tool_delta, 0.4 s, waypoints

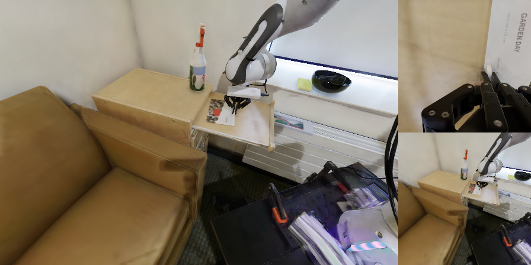R 205 500 679, 0 100 1, -99 0 17, 9. Camera 486, 3 70 72, 100 -4 0

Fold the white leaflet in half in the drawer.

R512429461500502497492
